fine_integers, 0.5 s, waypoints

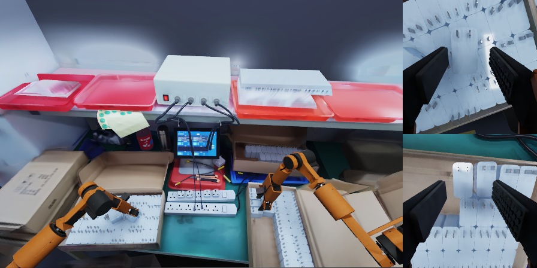R 490 -270 117, 6 10 -99, 100 -4 5, 50. L 443 312 133, 24 -10 -96, -35 -94 0, 46. Base. Camera 53 0 961, 73 0 -68, 0 -100 0
48985,-27023,11705,-22363,-21488,-1780,5009,44261,31214,13341,30155,-5464,4014,4632,0,0,0

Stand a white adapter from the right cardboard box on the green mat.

49021,-26874,9024,-22564,-21352,-1910,5160,44303,36652,20463,30175,-5354,3998,4844,-5,1,6
